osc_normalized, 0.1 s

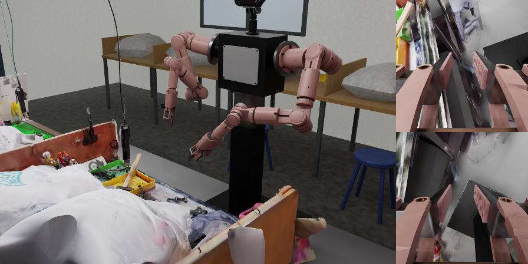R 298 -303 152, 13 -4 -99, -91 -41 -10, 33. L 426 11 106, 1 -69 -72, -94 24 -24, 30. Base. Camera 1629 1208 852, -67 -65 -34, -70 72 0

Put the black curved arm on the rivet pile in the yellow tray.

[0.000, 0.000, 0.000, 0.000, 0.000, 0.000, 0.20, 0.000, 0.000, 0.000, 0.000, 0.000, 0.000, 0.26, 0.031, 0.006, 0.000]
